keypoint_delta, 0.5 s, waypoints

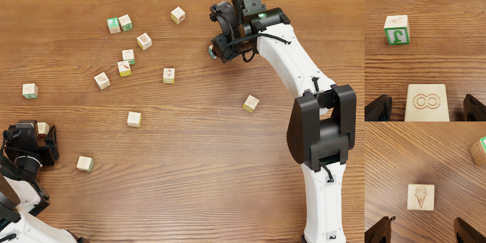R 117 822 505, -26 90 36, 82 0 57, 55. L -357 871 284, -1 42 91, 100 2 0, 59. Camera 892, 1 94 33, 100 -1 0

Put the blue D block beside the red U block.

R494502500507500502500500495 L501502499504499501495501499
